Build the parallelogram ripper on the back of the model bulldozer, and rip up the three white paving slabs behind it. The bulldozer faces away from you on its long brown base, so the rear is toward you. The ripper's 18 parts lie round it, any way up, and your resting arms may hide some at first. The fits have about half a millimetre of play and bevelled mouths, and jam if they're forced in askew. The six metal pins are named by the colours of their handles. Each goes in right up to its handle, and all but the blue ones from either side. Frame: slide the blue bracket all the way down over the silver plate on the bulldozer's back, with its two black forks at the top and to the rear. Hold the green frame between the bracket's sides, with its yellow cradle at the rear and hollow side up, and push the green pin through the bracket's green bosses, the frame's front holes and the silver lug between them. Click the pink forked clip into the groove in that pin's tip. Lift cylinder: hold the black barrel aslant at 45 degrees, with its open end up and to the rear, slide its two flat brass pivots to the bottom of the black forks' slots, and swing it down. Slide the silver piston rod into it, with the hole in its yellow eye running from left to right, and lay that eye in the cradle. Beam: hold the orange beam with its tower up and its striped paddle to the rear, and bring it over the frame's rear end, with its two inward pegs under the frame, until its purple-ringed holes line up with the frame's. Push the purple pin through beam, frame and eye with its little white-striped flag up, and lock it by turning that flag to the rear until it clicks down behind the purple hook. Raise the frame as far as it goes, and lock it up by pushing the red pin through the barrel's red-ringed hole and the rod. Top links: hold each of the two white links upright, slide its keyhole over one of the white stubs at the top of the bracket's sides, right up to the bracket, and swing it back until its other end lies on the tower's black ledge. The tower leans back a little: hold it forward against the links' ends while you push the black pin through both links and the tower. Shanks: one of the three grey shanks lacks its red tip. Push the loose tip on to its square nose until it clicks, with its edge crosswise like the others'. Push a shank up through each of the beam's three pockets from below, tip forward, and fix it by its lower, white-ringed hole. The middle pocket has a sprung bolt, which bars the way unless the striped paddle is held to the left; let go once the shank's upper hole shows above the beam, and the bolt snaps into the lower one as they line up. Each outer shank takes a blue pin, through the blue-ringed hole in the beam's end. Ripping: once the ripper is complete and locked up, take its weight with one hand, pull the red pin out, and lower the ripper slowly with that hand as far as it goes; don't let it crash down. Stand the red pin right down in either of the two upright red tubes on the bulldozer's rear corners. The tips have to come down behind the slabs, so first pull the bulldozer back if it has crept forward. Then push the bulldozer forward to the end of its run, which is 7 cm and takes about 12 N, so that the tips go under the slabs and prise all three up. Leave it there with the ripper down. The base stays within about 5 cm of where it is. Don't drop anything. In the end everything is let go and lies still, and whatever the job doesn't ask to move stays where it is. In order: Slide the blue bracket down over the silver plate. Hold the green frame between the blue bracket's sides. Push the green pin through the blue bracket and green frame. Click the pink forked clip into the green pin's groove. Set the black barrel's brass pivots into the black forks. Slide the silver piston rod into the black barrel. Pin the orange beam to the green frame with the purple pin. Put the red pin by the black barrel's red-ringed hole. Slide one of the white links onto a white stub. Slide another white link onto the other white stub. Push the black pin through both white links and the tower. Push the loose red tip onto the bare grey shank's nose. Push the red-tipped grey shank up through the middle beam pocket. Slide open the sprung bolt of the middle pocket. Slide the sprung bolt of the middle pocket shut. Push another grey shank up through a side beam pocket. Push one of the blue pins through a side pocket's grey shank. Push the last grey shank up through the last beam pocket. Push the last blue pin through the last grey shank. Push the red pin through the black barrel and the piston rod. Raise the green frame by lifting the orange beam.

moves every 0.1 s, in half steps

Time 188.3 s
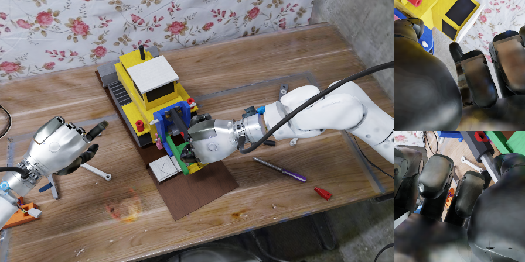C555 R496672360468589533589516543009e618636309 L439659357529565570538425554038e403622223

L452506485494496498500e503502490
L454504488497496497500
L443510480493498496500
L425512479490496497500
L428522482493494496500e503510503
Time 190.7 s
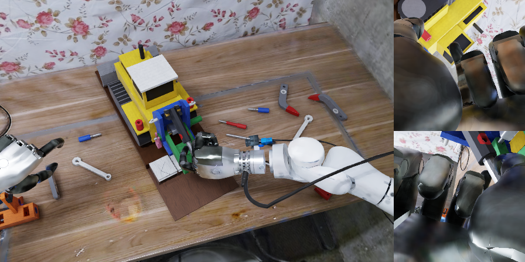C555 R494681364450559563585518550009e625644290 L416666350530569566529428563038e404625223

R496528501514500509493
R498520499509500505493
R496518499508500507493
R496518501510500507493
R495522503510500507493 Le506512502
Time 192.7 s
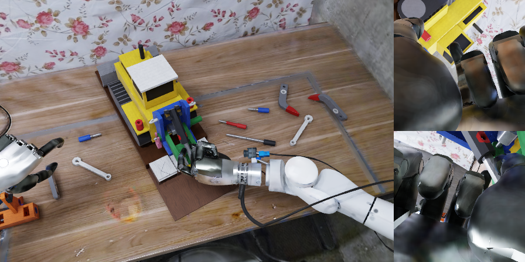C555 R492687367445543572583517553009e620650286 L416666350530569566529428563038e405627223

R492508506506498500493
R495504503
hold
hold
hold
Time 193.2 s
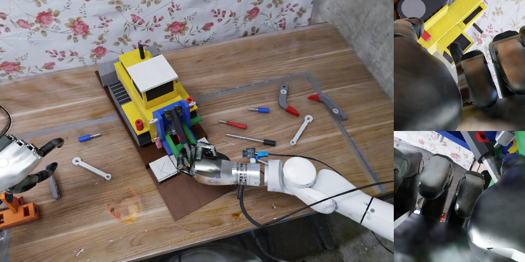C555 R492688367445542572583516554009e619651286 L416666350530569566529428563038e405627223

R498500499500498500514
R499500497500498500509
R500498500500500500515
R504494508500502500510
R502492507500500500506
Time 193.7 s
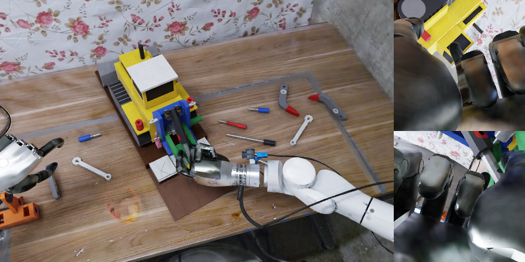C555 R491688367445543572583516554022e619651286 L416666350530569566529428563038e405627223

R503492505
R503494505
R503494505
R501494504
R501494504
R501496503
hold
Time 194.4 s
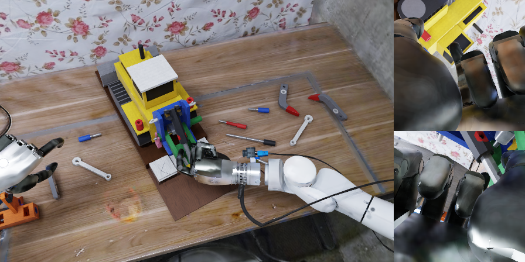C555 R492688367445543572582516554023e620650286 L416666350530569566529428563038e405627223

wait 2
R512492487499502502500 L478512485496494492500
R524486476496504505500 L455526469490488486500
R531490468494506505500 L443534460486484485500
R531500474489510507500 L442534459485482487500
R531506480484512512500 L442534457485482487500
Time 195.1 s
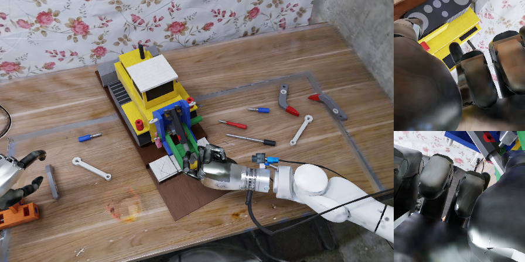C555 R497685363446543572584523549023e625648281 L405672343530572563514431572038e405626219

R532512485481514513500 L444534458488484486500
R531514489482516511500 L444534458488484486500
R528514490484516512500 L442532459486484485500
R528512492483514514500 L443532460486484485500
R526512491481516515500 L441532461488482486500
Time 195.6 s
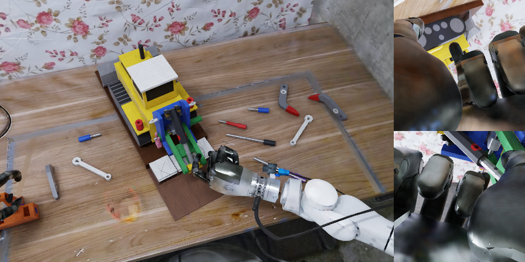C555 R504686361450548572586540533023e627648273 L391680333531575559494440579038e405626217

R527514494481516513500 L443534460488482486500
R526512491483514514500 L443532460487484488500
R527512494483516514500 L443532461486484485500
R526512496481516513500 L443532461486482485500
R523512493481516513500 L442528465488482486500
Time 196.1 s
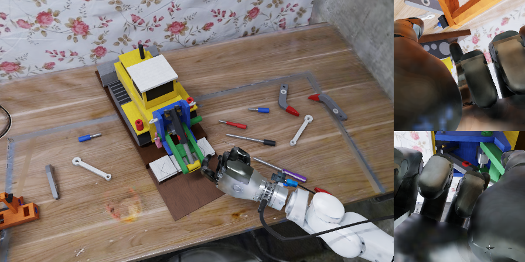C555 R510688361454553571583554515023e628649266 L377688323533577554475451584038e405626218

R525510493483516514500 L445530462488484486500
R526512491483516516500 L442528463488482486500
R525512493483516516500e503498478 L443526468490482486500
R530512492478518516500e504498474 L465514483494490492500
R533514489476520518500 L485500500
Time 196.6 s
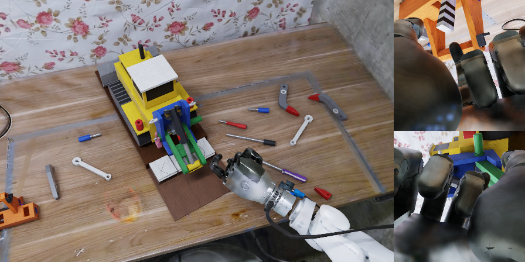C555 R517690360456558569575566493023e628649259 L367695314534579551461463584038e405627224

R535516488475522521500 L498492508
R536516490475522521500 L499496504
R538516491473522521500 L499498504
R538512491473522521500 L499498502
R536512490475524521505
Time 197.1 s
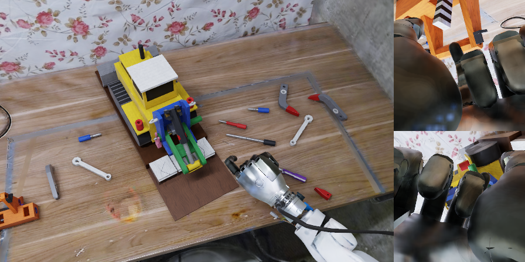C555 R526692359457564563557573464024e628649250 L366695315534579551461462584038e405627225

R536512490475524520505
R536514490473522521500
R538512493475522521500
R538510493475524520500
R538512491475524520500
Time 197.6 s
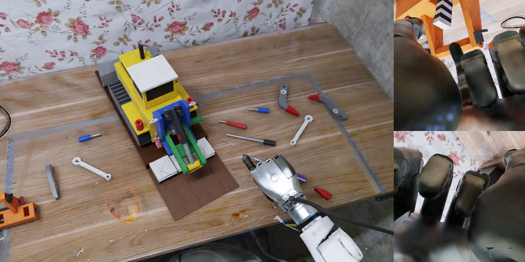C555 R535695357457570557534571438027e626649241 L366695315534579551461462584038e405627225

R536510490475522521500
R538512493475522521500
R540510493475524521500
R540510493475524521500
R538508493475522521500e496494478 Le494490498
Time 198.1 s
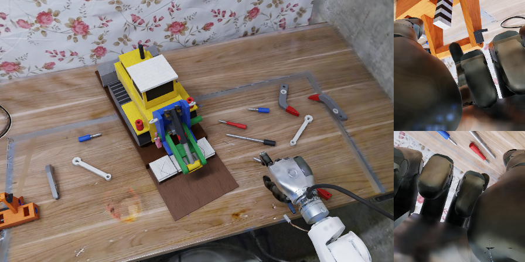C555 R545698356453574549507558419027e624648234 L366694315534578552461461584038e405627225

R537508495475522520500e496496480 Le494490498
R537508495475522520505 L504510495
R537508495475524521505
R541508496475524520500 L499496502
R539508495477524520500
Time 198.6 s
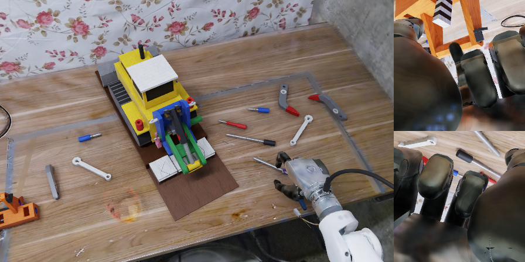C555 R554701355449575542481538409031e622648230 L367694315535578552461462584038e404626225

R539508495476524522500
R539508495475524521500
R539506497478522518500
R532504499483518516500
R525502499486514512500
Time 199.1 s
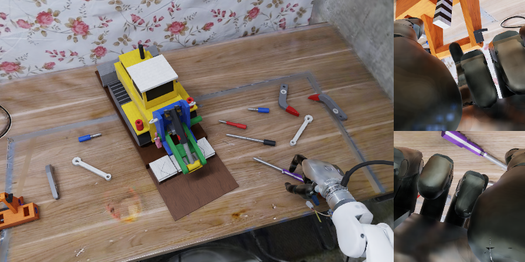C555 R562703353443574536461515409031e618649227 L366694315534579551461462584038e404626224

R516500501491508508500
R512500502494508506500
R513502500491508508500
R515502500491510510500
R516502501491510508500
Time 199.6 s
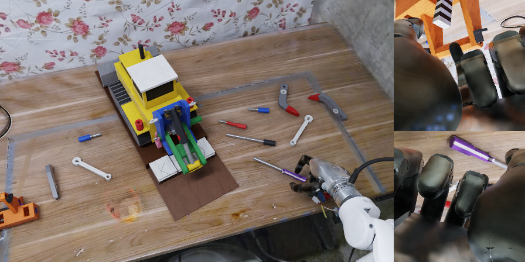C555 R565704353441573535454505412031e616650226 L366694315534579551461462584038e404626224

R515504500491510508500
R510500501494506505500
R506498502
hold
hold
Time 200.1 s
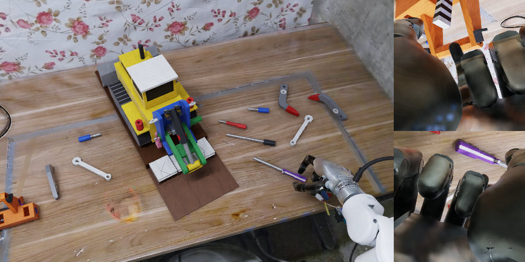C555 R567704353440572535451501413031e616651227 L366694315534579551461462584038e404626225

hold
R519520508 L497492529
R536538518497498501500 L495482557
R549548519 L495474570
R547542519499498497500 L495476563
R535534515 L497484549e498496554
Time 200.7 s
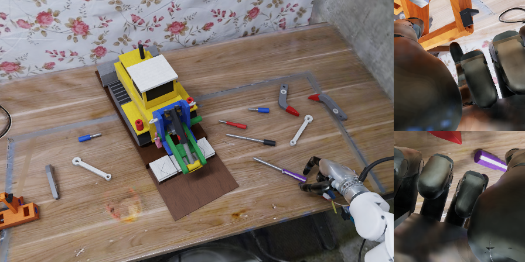C555 R574712357439572533452499412031e617651228 L365691327534579551461462584038e404626232

R518528516 L501498536
R504526516 L505508525e503500539
R495520511 L507512517e501500532
R490516505 L506508514e502498528
R486512504 L505510512e500498527
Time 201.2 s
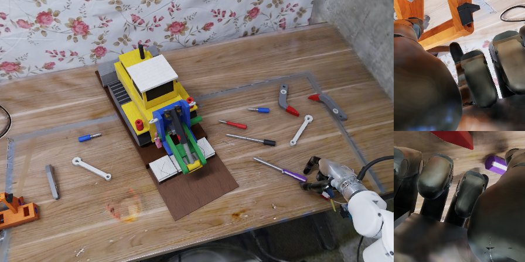C555 R575716360439572533452499412031e616652231 L367694331534579551462462584038e405627238

R486512504 L505512510e501498525
R488512505 L505508512e501496525
R493510502 L504506508e500496521
R495508503500500500490 L506498506501500498484
R495506503500500500490 L506492506503500499484e496496480
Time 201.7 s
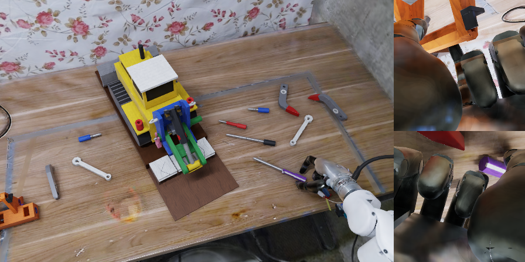C555 R573718361439572533452500412026e615653232 L367694334534578553461461583028e405628240

R496506501500500500493 L506498502500502500490
R498506499 L509516490493504502500
R501506498500500500479 L505508497497502501478
R499504497500498500480 L503506497498500499479
R499504497500498500490 L501506496498500499485
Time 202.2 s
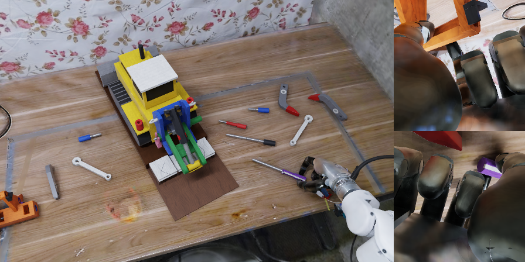C555 R572718361439572533452500412013e615654232 L368694334535578552461461584018e405627238

R501504498498500499490 L501506496498500499485
R503502499499500497490 L501504496498500499485
L501504498
L501504498
L501504498
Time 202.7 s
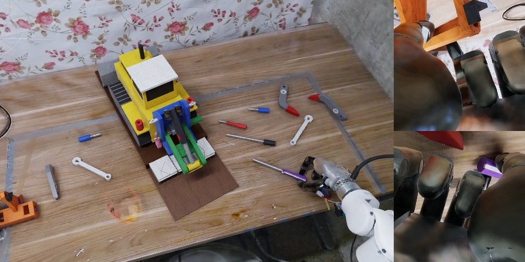C555 R573718361440573533452500412013e616653233 L368694334535578552461462584018e404627237

L501504498
L501504498
L501504498
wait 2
R499476497 L501478498
R500452500 L501454498
R500430506 L503432499
R503422511 L499422504
R501448509 L501448504
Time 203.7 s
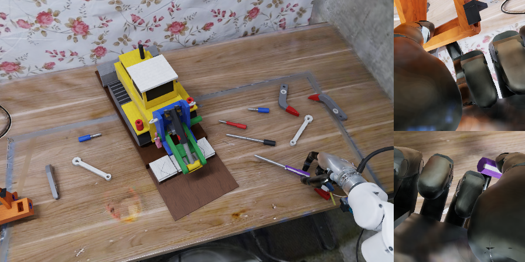C555 R573708360439573531452498412013e617652233 L368685333535579550461463585018e403623227

R500474508 L501474504
R501492504 L501486504
R500492506 L498482508
R500492506 L495480509
R500492506 L496480511
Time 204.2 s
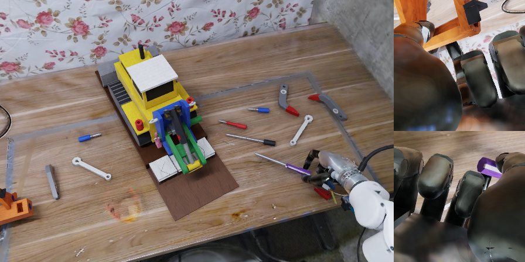C555 R573707360440573532452499412013e618652233 L368684332535579550461464585018e402622225

R500492506 L497482510
R501494504 L498488506
R501496504 L499494502
hold
hold
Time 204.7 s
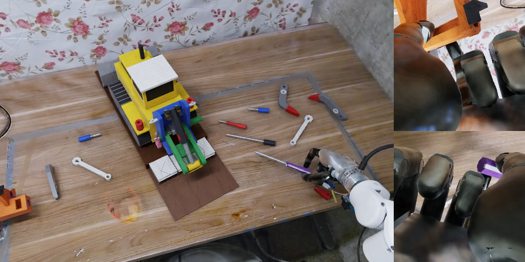C555 R573706361440573532452500412013e619651232 L368682333535579551461462584018e402621225

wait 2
R520478498505490504490 L524504484489506503490
R540456493511478505490 L549506471477514506490
R557458492511482499490 L552512468477514506490
R555466492507482498490 L558516468477514506490
R546464493506478500490 L566516468475514507490e500460460
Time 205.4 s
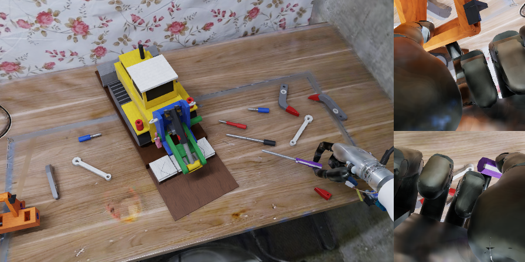C555 R578696360431567527468505405013e626644228 L378683328535587535470474592018e400611217

R551462497509480499490 L570512469477514507490e502464465
R539466502503480497490 L571506480484510505490
R525468506499478496490 L575508488486510506490
R517462512500478494490 L583512488484512505490
R515472511501486496490 L558512489489508503490e509526469
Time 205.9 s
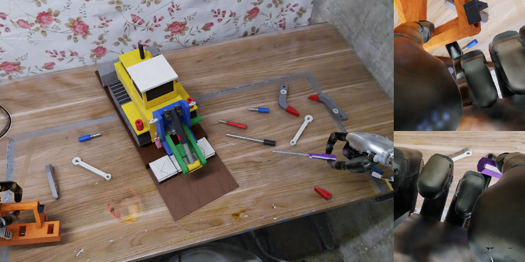C555 R584686361428567515487508401013e634637232 L395684325533592520480486597018e401604210

R504476516497486495490 L555504498494506505490e513542464
R493476517492482491490 L562496509496504505490
R486464525495480490490 L579486514499506504490
R492474520498486493490 L553496504497506503490e512534481
R488482519495486494490 L554504500495506503490e515544484
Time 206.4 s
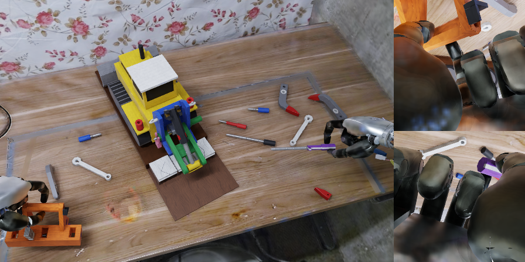C555 R582680364430572502501504400013e640635244 L410684325530595514485491598018e404611205

R481484519491482495490 L563496513497504503490
R475478526492478493490 L579490516498506506490
R483486520494486494490 L555498506498504506490e510528495
R480498519492486498490 L556502503497504503490e513536493
R471508518487484500490 L564500509
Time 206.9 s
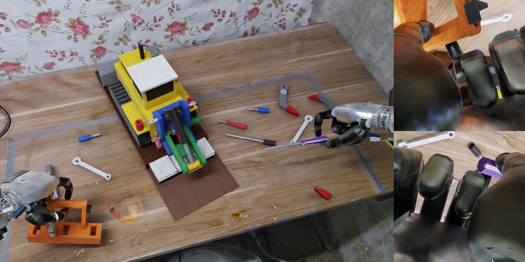C555 R576677368433573486515496401013e643631259 L424684328526596511488492599018e406618203

R465508525488482498490 L578494512499504502490
R477504520492486498490 L555500504
R469510518490488499490 L555502504499500504490e510526501
R457518516484486499490e487492576 L560502508e512534502
R448520520482484497490 L583496509
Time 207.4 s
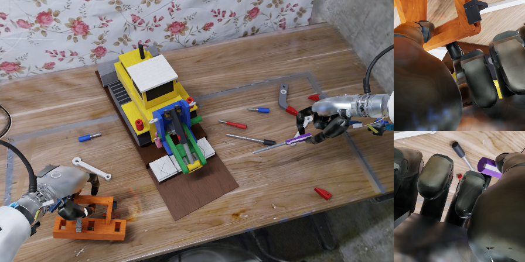C555 R567680372436570469528484405013e642628276 L440683330524596510488493599018e408622204

R465510519490488497490 L556496507
R463508518490490497490 L556500507502498501490
R452514514485488495490 L562502509504494501490
R442516518481486494490 L584500505
R458506521489492496490 L560500502501498498490
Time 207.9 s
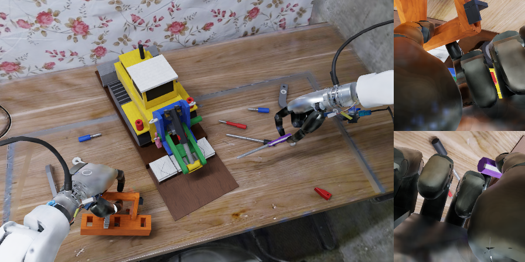C555 R556684374442568454537472412013e636627293 L454683332524596513486491599018e409627206

R454504521489492496490 L559498506503496499490
R445512516485490493490 L564498509504492499490
R431512519483488495490 L586498508506494495490
R449502518488492498490 L563498505505498497490
R473496513496496501490 L561498504503496497490
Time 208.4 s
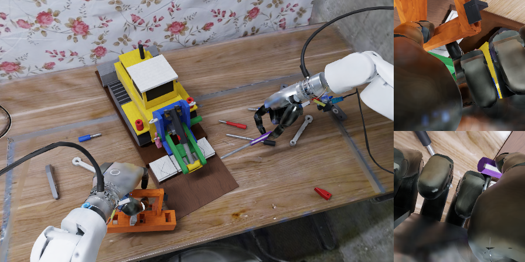C555 R545686378449564443542461418013e625631306 L468683334523596518480487597018e413636210

R494498505e502482513 L566498510505492497490
Re510478507 L587496510506492494490
R507506498 L565496505504494493490
L564494511505492491490
L565494520507488492490
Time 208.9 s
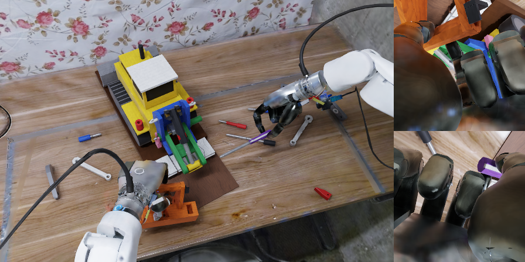C555 R544686378449564443543461418013e626628308 L482681337524594525471482594018e423648215

L583494522505486489490
L561500513502492492490
Re507484504 L552494520504490487490
Re508482507 L539490531506482487490
R505500504 L541488529507482485490
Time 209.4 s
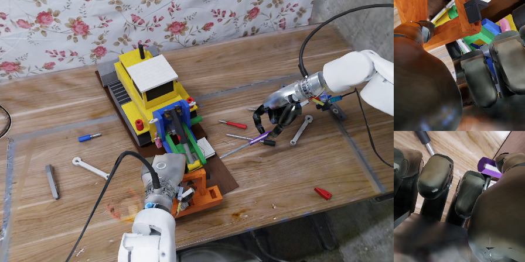C555 R544686378449564442543461419013e627626308 L494679343529590533458481588018e438660220

L536494518502490488490
L524496518503490490490
L517494520502490492490
L518494516502492492490
L515494513502492494490
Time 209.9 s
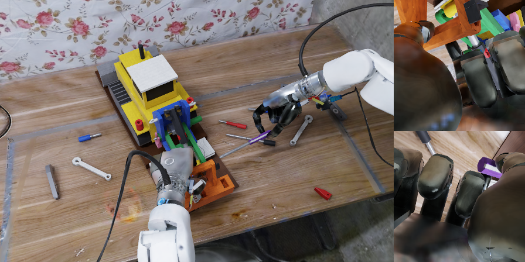C555 R544686378449564442543461419013e627626308 L499678347532587538449482584018e448664223

L510494514502492494490
Re505486504 L513496512502494494490
Re505486504 L513496512502494494490
L511496512504494495490
L508496507
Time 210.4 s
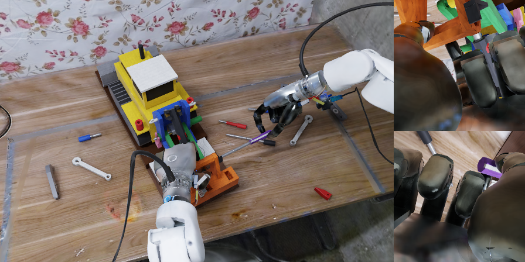C555 R545686378449564442542460418013e627624309 L501677350534584541444483581018e453665225

L506500502
hold
hold
hold
hold
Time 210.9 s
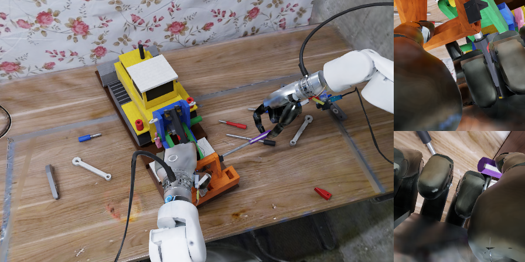C555 R544686378449564442543461419013e627624309 L501677350534584542443483581018e454665225

hold
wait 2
L496500505
L495498511497500501490
L493496510
L491492514
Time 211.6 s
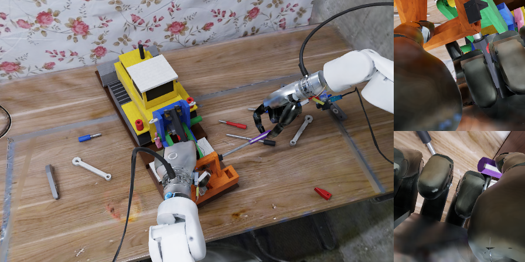C555 R544686378449564442543461419013e627624309 L501677352534585540443484581018e454665226

L491494514
L494496513
L498496508
hold
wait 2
L499498504498502499490
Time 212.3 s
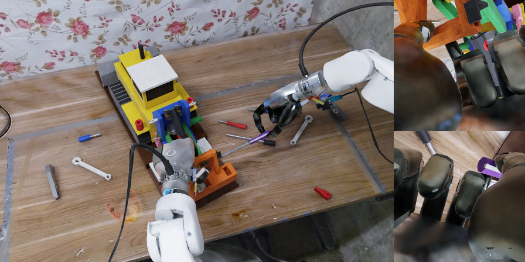C555 R544686378449564442543461419013e627624309 L500677353534585540444484581018e454665228

L499496504
L496494505
hold
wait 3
L501500498
L503502497501498498490
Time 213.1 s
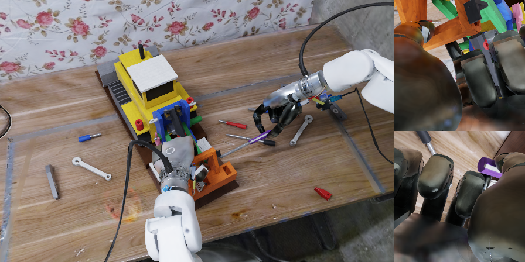C555 R544686378449564442543461419013e627624309 L500676354534585540444485581018e453665229

hold
hold
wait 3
L496500505
L493500510
L492498512
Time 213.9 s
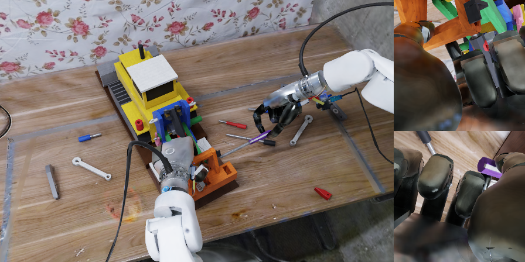C555 R544686378449564442543461419013e627624309 L500677354535585540443485581018e454665229

L491496514
L493496515
L491498514
L491498514
L491498516
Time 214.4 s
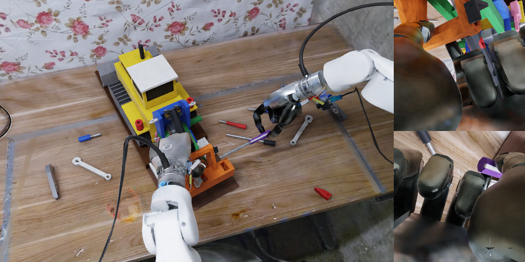C555 R544686378449564442543461419013e627624309 L498677357535585540443485581018e453665230

L491496514
L491496514
L494496513
L495496509
L496498505
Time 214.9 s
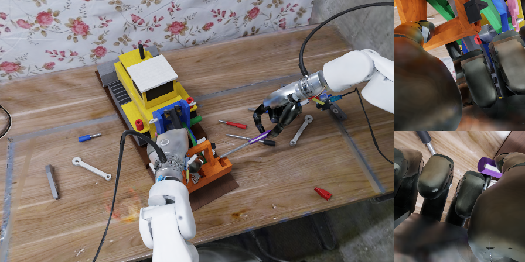C555 R544686378449564442543461419013e627624309 L497676359534585540443485581018e453665232

hold
hold
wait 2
R488508511 L500496500501500503490
R478514523496500499490 L500494500
R473518527 L503496499
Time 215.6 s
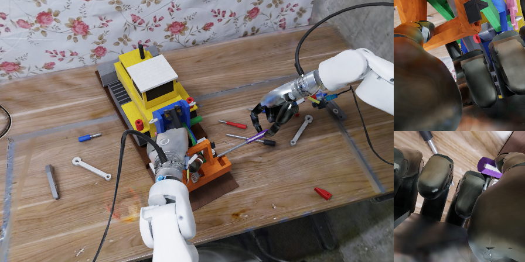C555 R542688380450564442542459419013e624626311 L496676359534585541443484581018e453665232

R472516529498498499490
R481510519
R486514510
R492518506
R493520502e493496508
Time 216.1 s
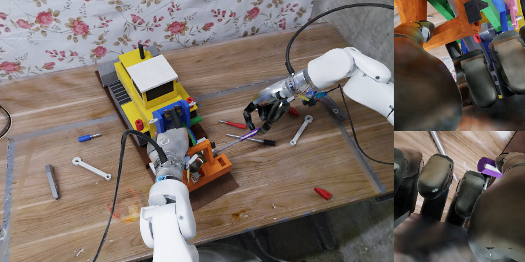C555 R539692384450563441543459420013e619628315 L497675359534585541443484581018e453665232

R496512501e498492508
R502512501
R504514501
R503518499
R499520496
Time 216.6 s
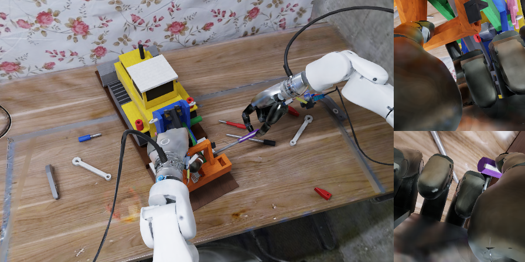C555 R538694384450564441543459419013e618627316 L497675359534585541443484581018e453665232

R499516496
R501508496
R501504498
hold
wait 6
R494500498
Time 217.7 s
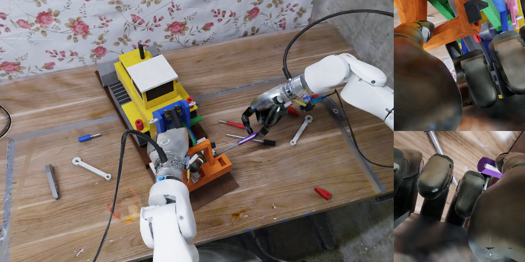C555 R538696383450564441543459420013e618628315 L497675359534585541443484581018e453665232

R489500495
R486500491
R484498491
R484498491
R483498488
